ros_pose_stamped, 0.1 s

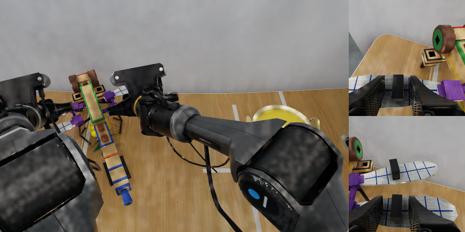R 403 137 136, 74 27 -62, 32 -95 -4, 32. L 363 370 134, 72 19 -67, 30 -95 5, 32. Camera -51 43 661, 60 0 -80, 0 -100 0
right_pose: {position: {x: 0.4026, y: 0.1372, z: 0.1361}, orientation: {x: -0.889, y: -0.137, z: -0.428, w: 0.089}}
right_gripper: {position: 0.0322}
left_pose: {position: {x: 0.3633, y: 0.3699, z: 0.1344}, orientation: {x: -0.902, y: -0.150, z: -0.403, w: 0.038}}
left_gripper: {position: 0.0319}

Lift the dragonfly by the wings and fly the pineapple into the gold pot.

right_pose: {position: {x: 0.4046, y: 0.1372, z: 0.1381}, orientation: {x: -0.889, y: -0.136, z: -0.428, w: 0.090}}
right_gripper: {position: 0.0000}
left_pose: {position: {x: 0.3653, y: 0.3698, z: 0.1365}, orientation: {x: -0.900, y: -0.147, z: -0.408, w: 0.041}}
left_gripper: {position: 0.0000}
